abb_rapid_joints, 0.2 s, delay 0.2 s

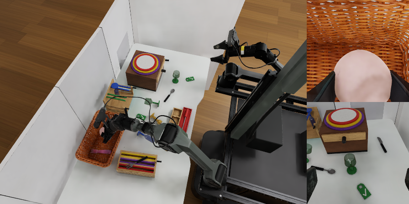R joints 2 -1 -28 -4 57 8, 123 -315 282, 91 0 -42, -3 -100 -6, 100. L joints -11 137 -108 9 35 -16, 582 221 71, 50 -1 -87, 1 -100 1, 57. Camera 206 568 1107, 15 -50 -85, -96 -29 0
T_ROB_R: MoveAbsJ [1.7,-0.5,-27.7,-4.2,57.4,7.5], vmax, fine, tool0;
T_ROB_R: g_MoveTo 99.8;
T_ROB_L: MoveAbsJ [-11.5,136.7,-108.3,9.0,34.7,-15.7], vmax, fine, tool0;
T_ROB_L: g_MoveTo 56.8;

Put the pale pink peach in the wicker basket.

T_ROB_L: MoveAbsJ [-11.0,137.3,-107.1,10.1,33.2,-16.6], vmax, fine, tool0;
T_ROB_L: g_MoveTo 46.0;
